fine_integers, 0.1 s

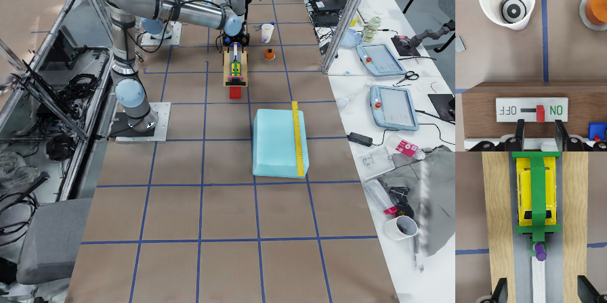R 480 -2 146, 0 0 -100, -100 2 0, 72. L 539 261 158, 0 0 -100, -3 -100 0, 34. Camera 434 -1117 997, 0 49 -87, 100 -1 -1
48027,-236,14646,21977,-22425,-68,7235,53944,26124,15776,-31365,511,43,3375

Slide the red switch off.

48016,-168,17803,22005,-22453,-37,7246,53935,26125,15766,-31374,510,40,3363
